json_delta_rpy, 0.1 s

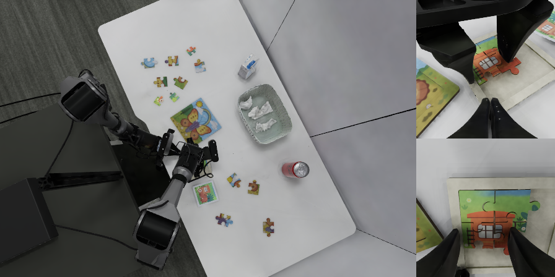R 249 -66 19, 1 -1 -100, -22 -98 1, 45. L 204 -26 15, 58 -57 -59, -71 -71 -1, 0. Camera 275 -124 1032, 5 10 -99, 91 -40 1

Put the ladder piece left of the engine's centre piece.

{"right": {"position": {"x": 0.0, "y": 0.3, "z": 0.3}}}
